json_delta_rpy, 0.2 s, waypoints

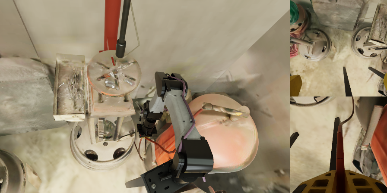R 208 -321 -449, -21 8 -97, -32 -95 -1, 9. L 280 278 316, 47 2 -88, 2 -100 -1, 94. Camera 48 -12 567, 33 -36 -87, -42 -88 21

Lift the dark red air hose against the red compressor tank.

{"right": {"position": {"x": -22.3, "y": 9.0, "z": -10.3}, "rotation": {"roll": 1.3, "pitch": 3.6, "yaw": 2.8}, "grip": 0.00}, "left": {"position": {"x": -0.1, "y": -0.1, "z": 0.0}}}
